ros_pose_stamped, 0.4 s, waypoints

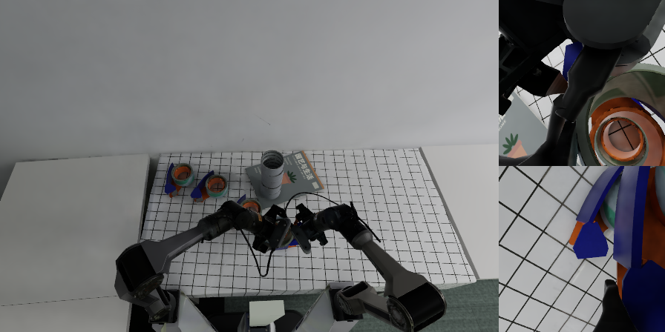R 216 -160 157, 20 29 -94, 78 53 33, 42. L 187 -79 203, 6 -61 -79, -79 46 -41, 90. Camera -95 20 1066, 52 -1 -85, -1 -100 0
right_pose: {position: {x: 0.2158, y: -0.1604, z: 0.1565}, orientation: {x: 0.450, y: 0.875, z: 0.178, w: 0.021}}
right_gripper: {position: 0.0422}
left_pose: {position: {x: 0.1866, y: -0.0786, z: 0.2028}, orientation: {x: 0.423, y: -0.847, z: 0.300, w: 0.117}}
left_gripper: {position: 0.0902}

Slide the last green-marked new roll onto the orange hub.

right_gripper: {position: 0.0000}
left_pose: {position: {x: 0.1946, y: -0.0761, z: 0.1885}, orientation: {x: 0.437, y: -0.845, z: 0.284, w: 0.117}}
left_gripper: {position: 0.0494}
